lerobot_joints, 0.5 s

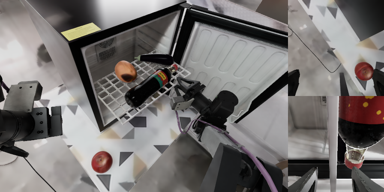R joints -33 91 43 48 -61 -91, 405 -242 272, 89 46 1, -2 1 100, 40. L joints 14 73 91 -79 5 12, 272 202 319, 49 3 -87, 2 -100 -2, 90. Camera 53 -3 697, 58 -18 -80, -18 -98 8
{"right_j1.pos": -33.3, "right_j2.pos": 90.6, "right_j3.pos": 43.0, "right_j4.pos": 48.1, "right_j5.pos": -60.6, "right_j6.pos": -90.6, "right_grip.pos": 45, "left_j1.pos": 13.8, "left_j2.pos": 73.2, "left_j3.pos": 91.1, "left_j4.pos": -78.9, "left_j5.pos": 5.1, "left_j6.pos": 11.8, "left_grip.pos": 100}

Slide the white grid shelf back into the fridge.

{"right_j1.pos": -33.1, "right_j2.pos": 90.8, "right_j3.pos": 43.8, "right_j4.pos": 46.1, "right_j5.pos": -59.9, "right_j6.pos": -90.2, "right_grip.pos": 34, "left_j1.pos": 13.8, "left_j2.pos": 73.2, "left_j3.pos": 91.1, "left_j4.pos": -78.9, "left_j5.pos": 5.1, "left_j6.pos": 11.8, "left_grip.pos": 100}
